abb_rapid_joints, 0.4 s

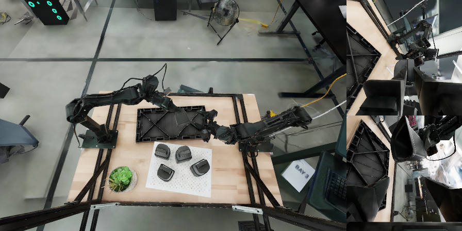R joints 15 72 48 -3 54 -49, 55 -103 262, 65 71 -27, 40 -3 92, 79. L joints 26 90 69 -1 42 -53, 78 0 304, -33 -91 -26, -42 -10 90, 11. Camera -257 21 941, 43 1 -90, 2 -100 0
T_ROB_R: MoveAbsJ [14.7,71.7,47.9,-2.7,54.3,-48.9], vmax, fine, tool0;
T_ROB_R: g_MoveTo 79.3;
T_ROB_L: MoveAbsJ [25.5,89.8,69.2,-1.4,42.1,-53.4], vmax, fine, tool0;
T_ROB_L: g_MoveTo 11.0;

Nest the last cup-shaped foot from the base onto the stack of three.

T_ROB_R: MoveAbsJ [10.5,67.6,47.2,-3.6,41.8,-40.2], vmax, fine, tool0;
T_ROB_R: g_MoveTo 79.8;
T_ROB_L: MoveAbsJ [9.6,82.6,85.2,-37.5,25.0,-21.8], vmax, fine, tool0;
T_ROB_L: g_MoveTo 0.0;
